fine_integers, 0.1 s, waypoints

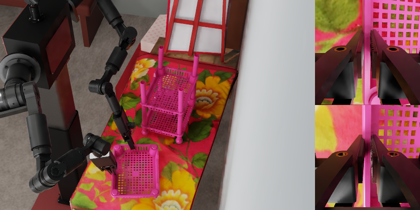R 328 -270 66, 14 26 -96, 94 27 21, 7. L 369 -97 69, 33 -12 -94, 28 -94 21, 7. Camera 875 -1471 1961, -18 65 -74, 96 26 0
32783,-26969,6606,-18142,-24736,-4507,685,36899,-9691,6919,28981,4685,4655,688

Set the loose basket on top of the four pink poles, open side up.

37169,-27845,11606,-18343,-24656,-4649,0,40057,-9865,11919,28825,4725,4747,0
